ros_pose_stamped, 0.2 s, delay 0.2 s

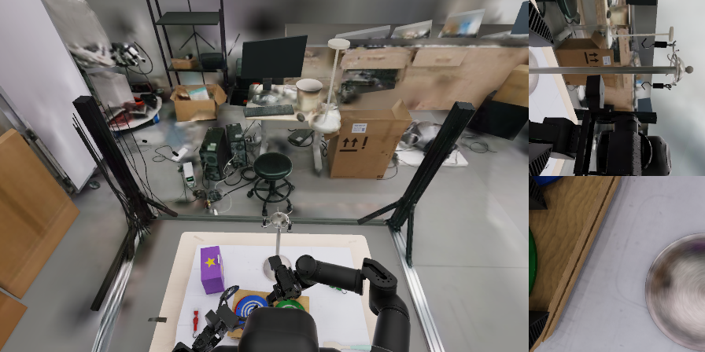R 363 -43 58, 0 0 -100, 35 -94 0, 94. L 337 88 216, 76 -64 0, -64 -76 0, 94. Camera -75 20 1256, 71 2 -71, 2 -100 -1
right_pose: {position: {x: 0.3633, y: -0.0427, z: 0.0581}, orientation: {x: 0.984, y: 0.177, z: 0.000, w: 0.002}}
right_gripper: {position: 0.0944}
left_pose: {position: {x: 0.3365, y: 0.0883, z: 0.2159}, orientation: {x: 0.664, y: -0.242, z: 0.664, w: 0.243}}
left_gripper: {position: 0.0944}

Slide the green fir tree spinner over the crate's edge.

right_pose: {position: {x: 0.3588, y: -0.0454, z: 0.0574}, orientation: {x: 0.984, y: 0.176, z: 0.000, w: 0.002}}
left_pose: {position: {x: 0.3367, y: 0.0884, z: 0.2158}, orientation: {x: 0.665, y: -0.242, z: 0.663, w: 0.244}}
